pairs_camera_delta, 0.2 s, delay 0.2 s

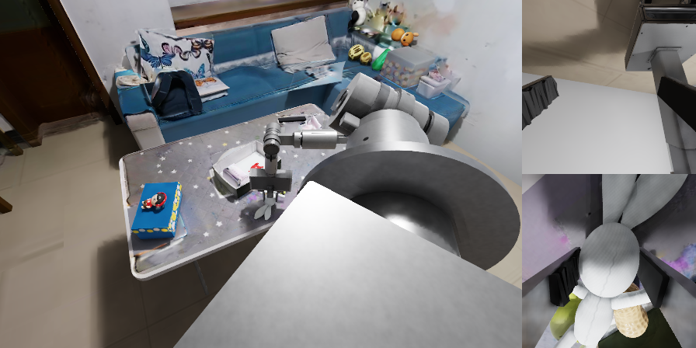R 41 107 1084, 2 67 75, -100 -5 7, 46. L -694 578 508, 59 78 22, 61 -60 52, 96. Base. Head -52 48. Camera 918, -1 -66 -75

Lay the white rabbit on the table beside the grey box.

R: position x=+0 y=-38 z=-44 rotation rx=-0.1 ry=+0.1 rz=-0.1 grip=-45 | L: position x=+0 y=+0 z=+0 | base forward=+0 left=+0 turn_left=+0.0
